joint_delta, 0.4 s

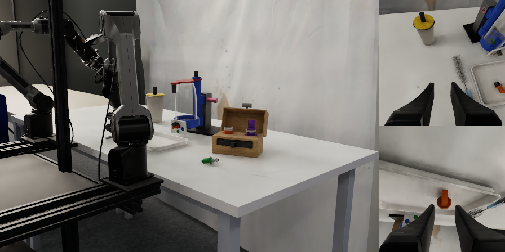R joints 63 103 -47 -78 26 -68, 225 27 53, 57 28 -77, -44 90 1, 29. L joints -7 48 -46 -1 49 2, 245 278 248, 67 -4 -74, -9 -100 -3, 25. Camera -523 -1103 349, 65 73 -20, 75 -66 0

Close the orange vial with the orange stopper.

R489558457506502498501 L500500500500500500501
